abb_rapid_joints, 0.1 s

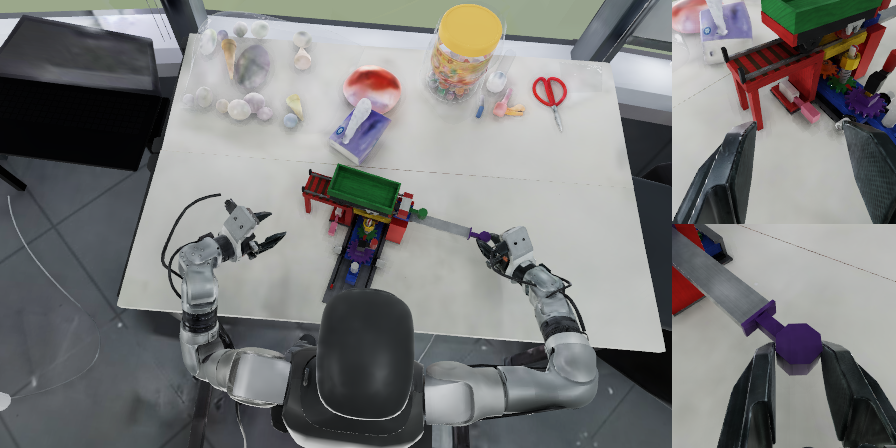R joints -40 -91 62 9 82 -9 30, 332 -266 95, 73 47 -49, 54 -84 1, 24. L joints -17 41 30 -27 -17 56 -67, 296 177 158, 63 -68 -38, -74 -68 0, 47. Camera -41 37 993, 39 2 -92, 9 -100 2
T_ROB_R: MoveAbsJ [-39.7,-91.2,61.7,9.3,81.8,-9.2,30.2], vmax, fine, tool0;
T_ROB_R: g_MoveTo 23.9;
T_ROB_L: MoveAbsJ [-16.7,41.1,29.5,-27.2,-17.2,55.9,-67.0], vmax, fine, tool0;
T_ROB_L: g_MoveTo 47.3;

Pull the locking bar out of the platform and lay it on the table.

T_ROB_R: MoveAbsJ [-38.5,-91.7,61.9,11.7,83.0,-10.1,32.5], vmax, fine, tool0;
T_ROB_R: g_MoveTo 9.8;
T_ROB_L: g_MoveTo 48.0;
